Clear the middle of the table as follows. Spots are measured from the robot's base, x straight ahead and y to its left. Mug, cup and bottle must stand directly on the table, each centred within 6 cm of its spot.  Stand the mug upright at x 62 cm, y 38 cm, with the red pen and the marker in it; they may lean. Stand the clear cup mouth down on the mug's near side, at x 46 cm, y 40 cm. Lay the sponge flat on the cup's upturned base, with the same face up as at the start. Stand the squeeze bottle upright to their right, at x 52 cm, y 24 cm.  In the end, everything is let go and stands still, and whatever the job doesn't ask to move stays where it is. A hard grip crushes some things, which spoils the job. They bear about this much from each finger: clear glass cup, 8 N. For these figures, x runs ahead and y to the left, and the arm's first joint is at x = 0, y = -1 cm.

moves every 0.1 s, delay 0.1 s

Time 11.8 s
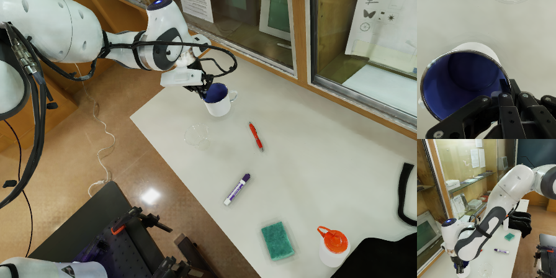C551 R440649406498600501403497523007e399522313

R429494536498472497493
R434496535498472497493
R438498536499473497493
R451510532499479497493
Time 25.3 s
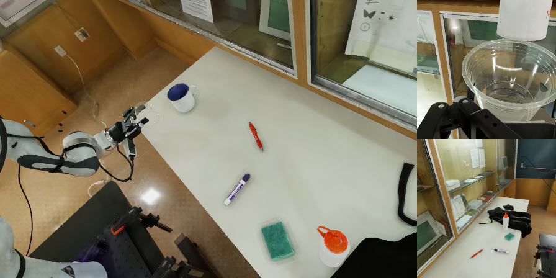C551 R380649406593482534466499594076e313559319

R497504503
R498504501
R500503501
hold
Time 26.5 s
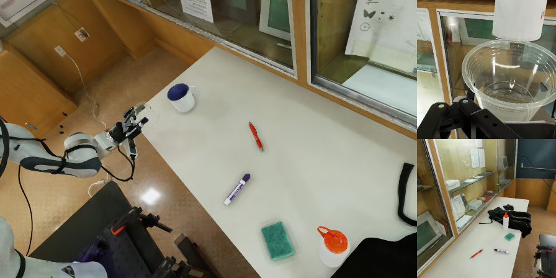C551 R379650407592481535465500594076e312563319

R500519499
R500529500
R500532500
R501531501e502531500
R501526501e502527499
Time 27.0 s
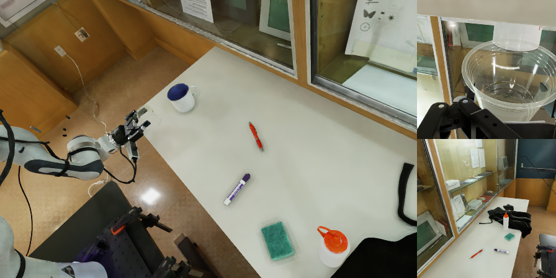C551 R379655406592481535465501594076e312567319

R501521503
R500514504
R500510504
R500506503
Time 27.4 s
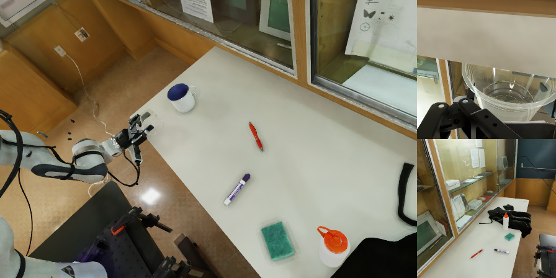C551 R379661406592481534465500594076e313572319

R501504503
R501503502
R502502502
R502502501500500500512
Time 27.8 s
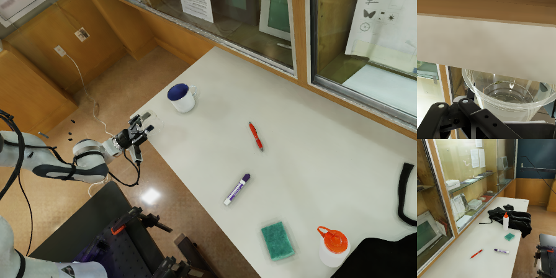C551 R379661406592481534465500594076e313573318

R502502501500500500512
R501502501500500500510
hold
hold
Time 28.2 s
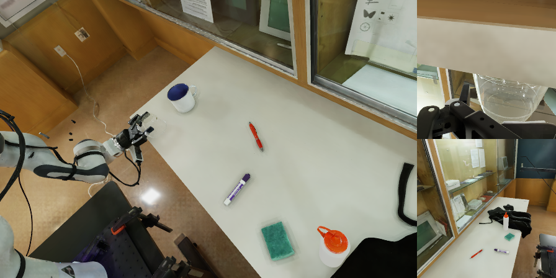C551 R379662406592481534465500594088e313574318

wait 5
R498493499
R496485498
R494465494
R492446490
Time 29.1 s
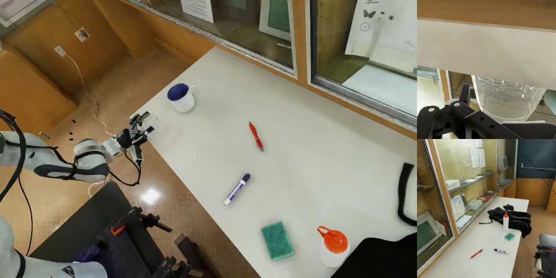C551 R379661407592481534465500594088e313572318

R509443473494503507464
R527447458488505513464
R543465448481508522466e511389490
R551479443476510528475e529388491
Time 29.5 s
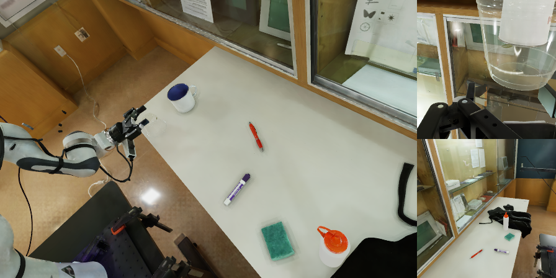C551 R381650405593484532468501595077e311561318

R552488442473510532485
R550494440472510534494
R548496442473508536500
R546496444473506537500
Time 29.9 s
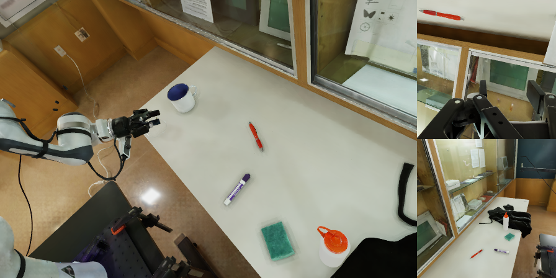C551 R397647393596517521476517596052e319535317

R543496446474504538500
R541495447475503538500
R539496447476501538500
R537496447477501539500
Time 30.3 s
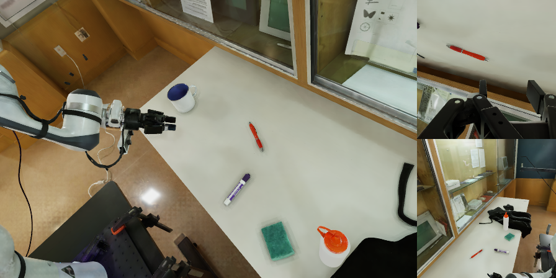C551 R415649381584554504474534590052e341515316

R534498448479500539500
R530499452481499538500
R517498464487498528500
R515499467489497528500
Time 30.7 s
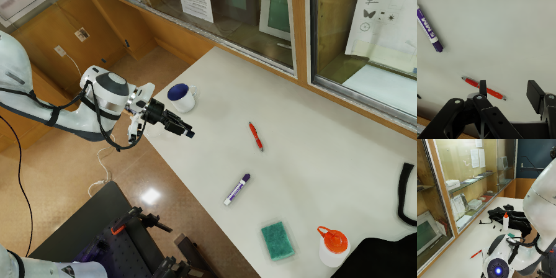C551 R431649367558580485462542582052e365505311

R502500475492497520500
R509501471490497526500
R520500466488496531500
R531499460486496537500
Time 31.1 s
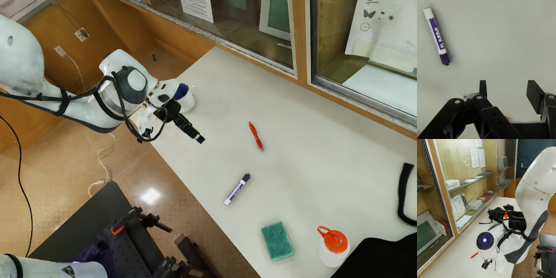C551 R439650359533592477449538577052e379503305

R540498457486496541500
R542500458487496542500
R541505462489496543500
R539509466491496544500
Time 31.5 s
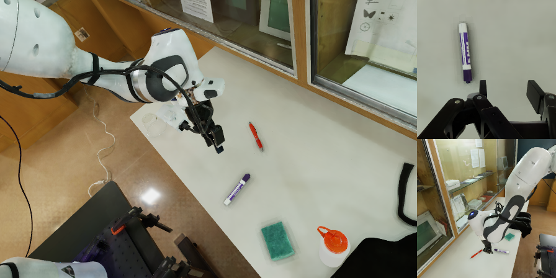C551 R452648346502594467436527572052e394504300

R534523469493497537500
R532536470495498530500
R516540481496498520500
R502537491496499512500
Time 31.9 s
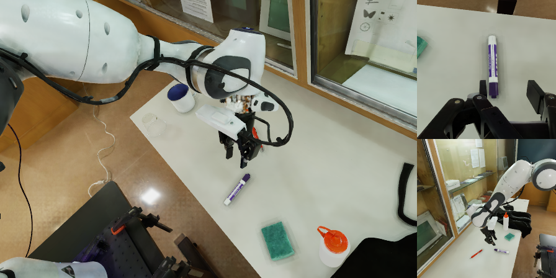C551 R467652332467586461427503569052e413520300

R492523501496499507500
R489508505496500504500
R489498505497500503500
R491493502497500502500
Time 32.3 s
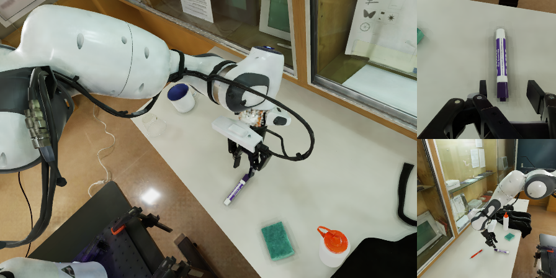C551 R469661331462584460426499568052e419529301

R491494499496501502500
R490494498496501502500
R491496498497501502500
R494498499
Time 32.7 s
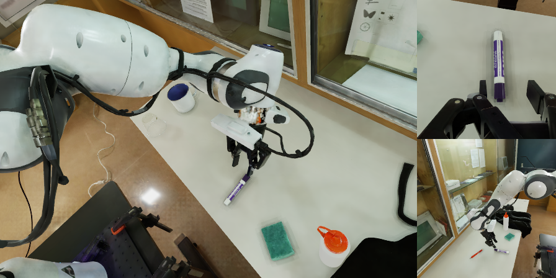C551 R468660331461583459426499567052e419530301

R496499499
hold
hold
hold
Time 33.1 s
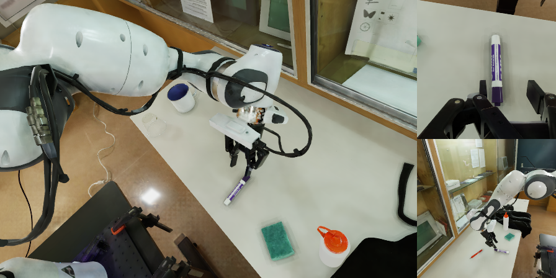C551 R466660331460582458426499568052e419530301

hold
hold
R498508496
R495517492500499500500
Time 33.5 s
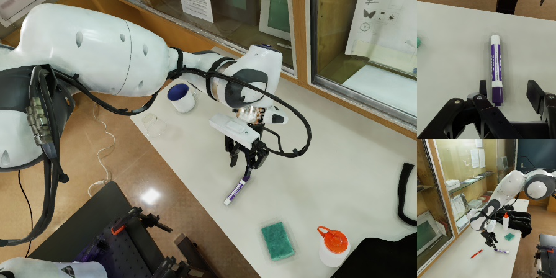C551 R466660331460582458427499568052e419530301

R491530487
R490541484
R492541486
R495536488
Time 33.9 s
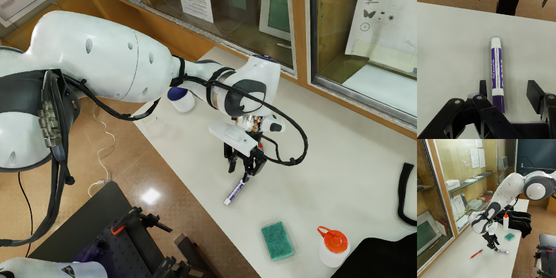C551 R463666328459580457427499568052e419532302

R499525491501499498500
R502517494501499497500
R504510497502499497500
R505506497502499497500
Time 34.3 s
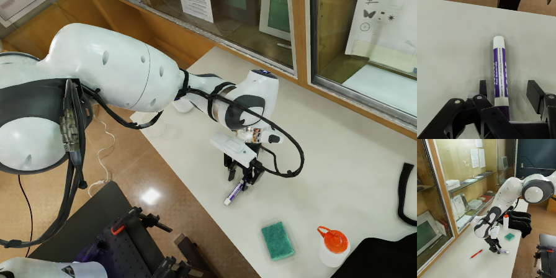C551 R461673326459580457427499568052e420535303

R504505497501498497500
R504504497
R504504497
R504504497
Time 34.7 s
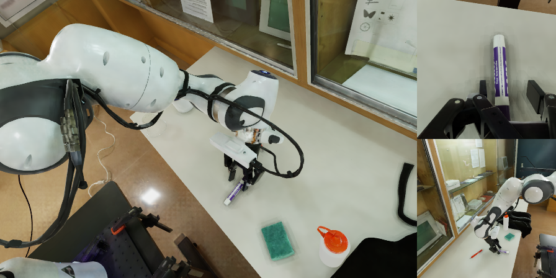C551 R461674326459581457427499568052e420535303

R503503496501499498460
R503501496500499499460
R502499497500499499460
R502498498500499500460
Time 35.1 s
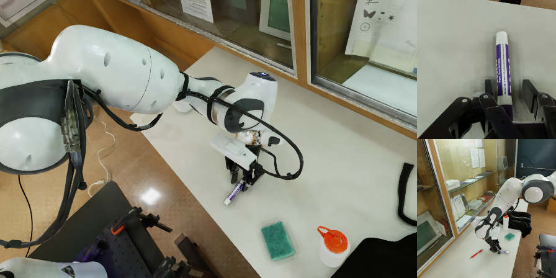C551 R462675325461582458426500568036e421535303

R501497499500499500468
R500497500500500500477
R499491500500500500484
R499486500500500500484
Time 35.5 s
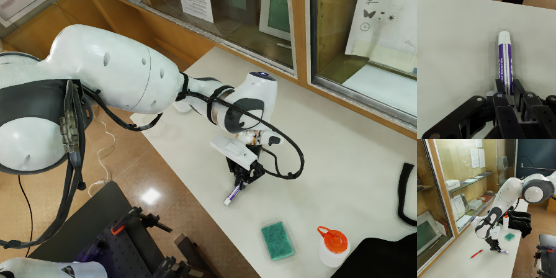C551 R462675325461582457426500567016e420534303

R499474500500500501484
R499463500
R497463499
R496467498
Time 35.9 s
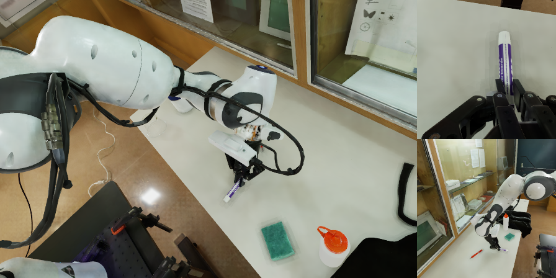C551 R463669326462583458426501567016e419530301

R495479497
R494489496
R494496496
R495498497
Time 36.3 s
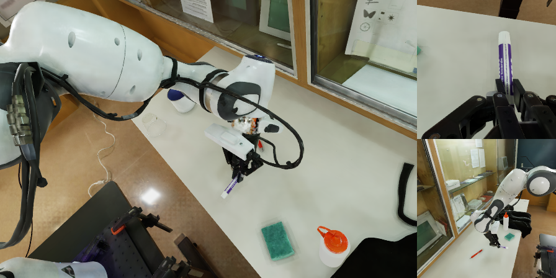C551 R463663326463583458426501567016e418526300

R496498498
R497497499
R498497500
R499498501
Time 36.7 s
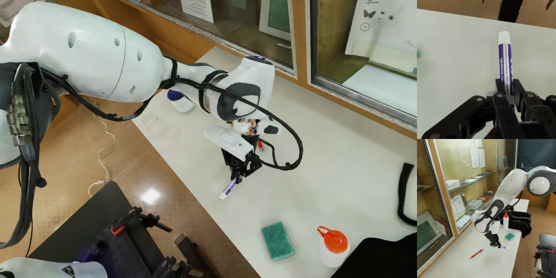C551 R462663325462582457426500568016e418526300

R500498502
R501499502
R502500502
R502500501
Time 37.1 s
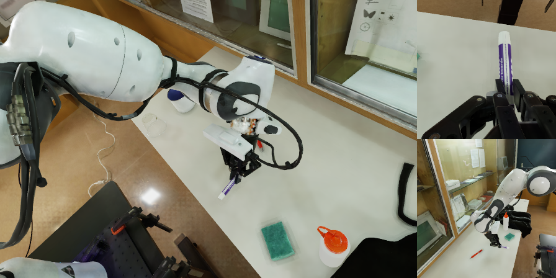C551 R462662325461581457426500567016e418526300

hold
hold
R500502500
R500502500
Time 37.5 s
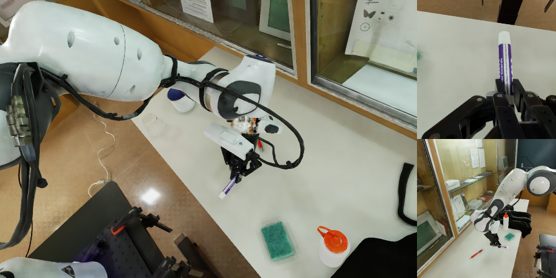C551 R462662325461581457426500567016e418526300

R500502500
R498497504
R496491507501500499490
R487484527505499498490
R478478545509499497490
R469474563517497493490
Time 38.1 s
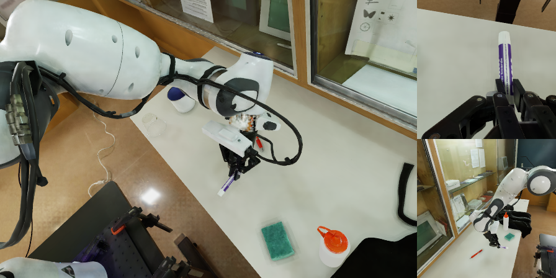C551 R461660329461582458425498566016e417524300

R462474573524497490490
R457474575528497488490
R454473572530497488490
R454473568530496487490
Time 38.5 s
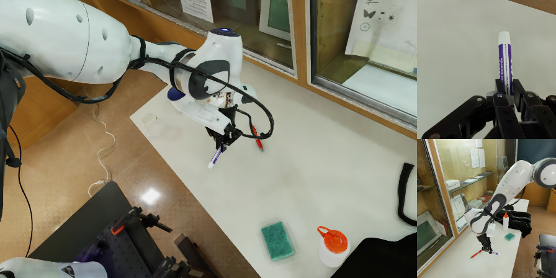C551 R452654353471593477421490560016e410516299

R456474565530495486490
R457475564530494485490
R458475564529494484490
R460475564528494483490
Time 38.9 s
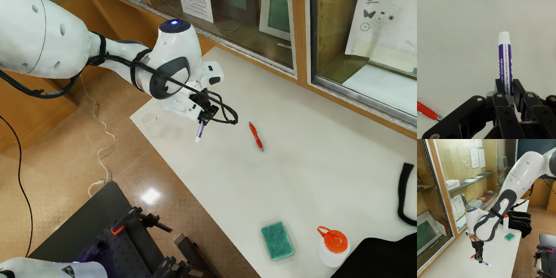C551 R440647378484599505415484549016e402507297

R461475564528495483490
R463475565527495482490
R464475565527495481490
R466476566526496480490
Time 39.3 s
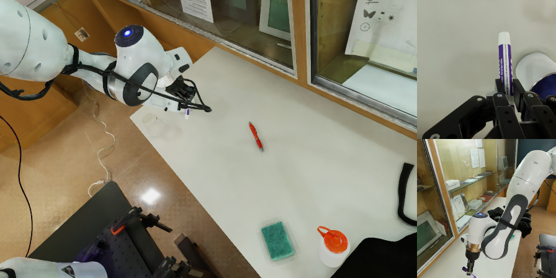C551 R428641398498595530409486539016e397505299

R466478568525496479490
R468488566520498483490
R469497567517499486490
R481517551512501491490
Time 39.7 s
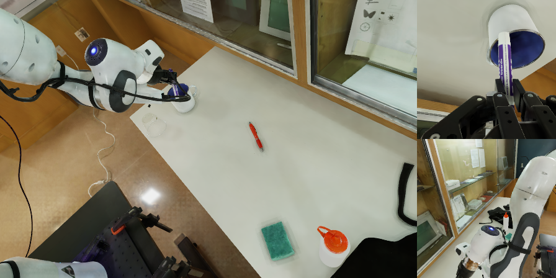C551 R414633421513583554404496528016e385509309

R492535535508503494490
R503548516505504497490
R510552506504504498490e505545529
R511544503504504498490
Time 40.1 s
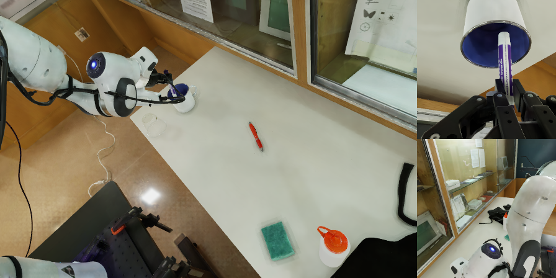C551 R407643430516579559404500526016e379518320

R510534502504504498490
R507521503504503498490
R506511503504502498490
R506503503504502498490
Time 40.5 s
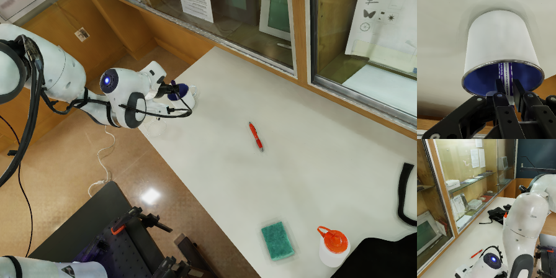C551 R408654430517579559404500528016e380527325

R507499503504502498490
R507497502503502498490
R507497501503502498490
R506497500503502498517
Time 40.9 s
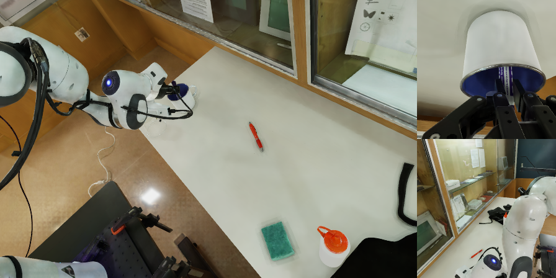C551 R408656430517578560404499528016e380529325

R506497500502502498517
R504498499502501499517
R502499499501501499510
hold
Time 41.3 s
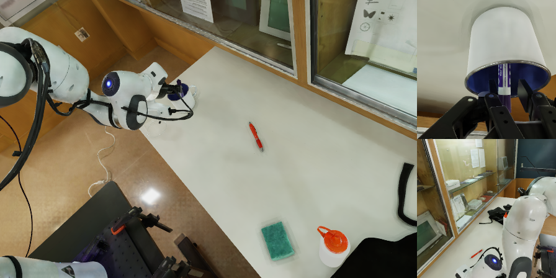C551 R409655431519577561404500529032e380529326

hold
hold
hold
hold
hold
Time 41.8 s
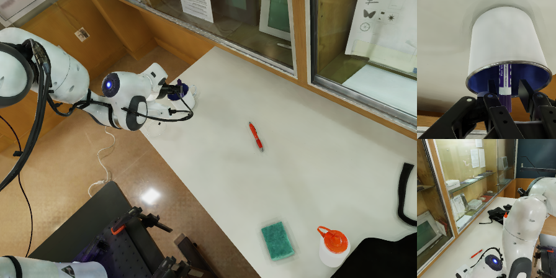C551 R410655431519577561405500530033e380529326

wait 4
R500492497
R499485494
R502467485
R504450475498499500500
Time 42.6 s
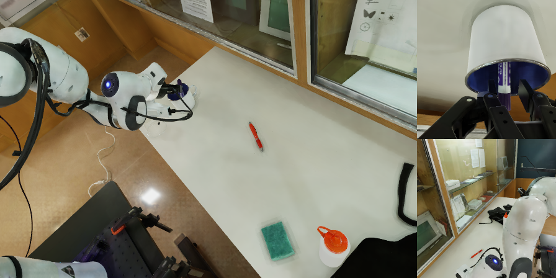C551 R410654431520576562405500530033e380528325

R525454459488496499519
R544464446478493498519
R563482438468489497517
R573494435462487497508
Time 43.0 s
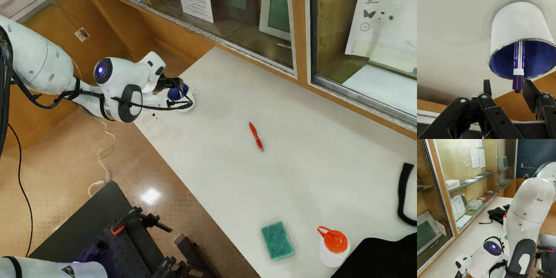C551 R415644425520580557404504528043e381518319

R575503437459484498500
R575507442458483499500
R576510448459482501500
R579511452459482503500
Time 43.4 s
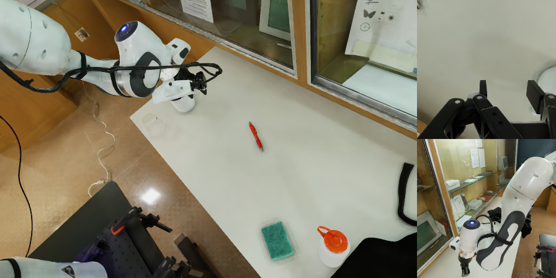C551 R440644403516597519401515508052e388512311

R583515455459482505500
R587518456459482506500
R579531463466485506500
R571543469473489505500
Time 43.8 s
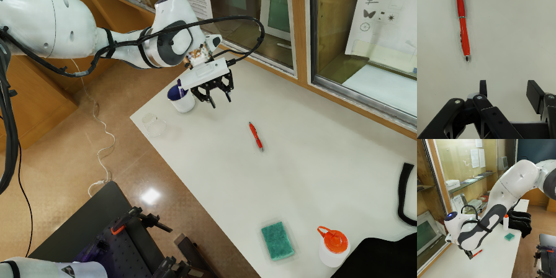C551 R462646387509598481401506484052e396521314

R550545480483493502500
R533540489490496500500
R520524495494498498500
R514507497495499498500
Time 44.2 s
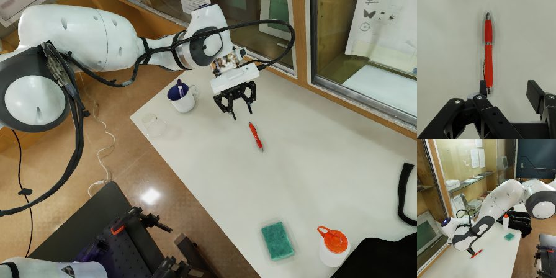C551 R474659381507594467403499476052e404538319

R513497497496500497500
R512493496496500498500
R511494494496500498500
R510496493496500498500
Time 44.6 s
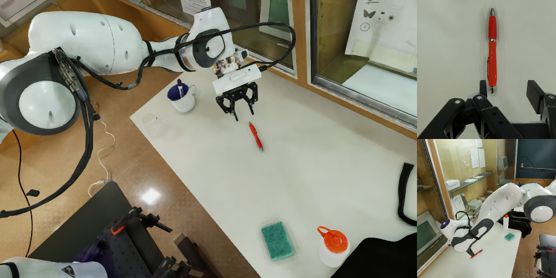C551 R475660382507594466403499476052e405542320

R509499494497500498500
R507501495
R504501497
hold
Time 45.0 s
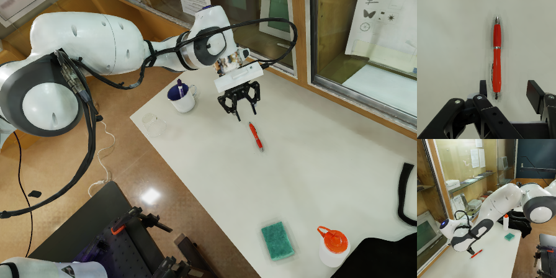C551 R477659380509593464403499475052e405542320

hold
R498499501
R498499501
R498500501
